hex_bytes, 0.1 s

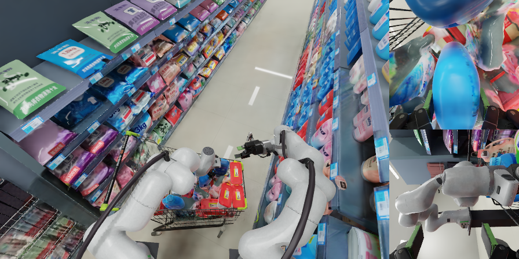R 273 1012 634, -98 0 -21, 0 100 0, 88. L 113 1327 632, 4 100 2, 75 -2 -66, 67. Camera 2151, 1 78 63, 100 -2 0

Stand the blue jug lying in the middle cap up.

80080080080080080000180780373E800807801B0A
